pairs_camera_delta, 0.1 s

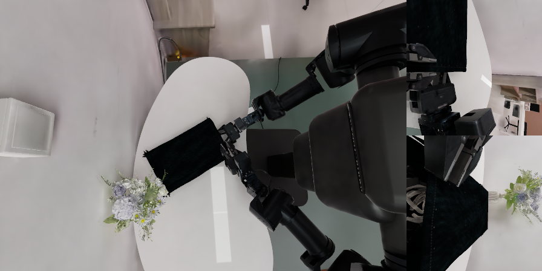R 51 39 867, -82 55 16, -53 -83 15, 49. L 94 47 799, -43 -66 61, 87 -48 9, 17. Camera 894, 0 -18 -98

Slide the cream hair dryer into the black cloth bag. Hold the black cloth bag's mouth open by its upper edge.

R: position x=-18 y=+9 z=-2 rotation rx=-0.4 ry=-0.8 rz=+0.4 grip=-40 | L: rotation rx=+0.0 ry=+0.1 rz=+0.1 grip=-17
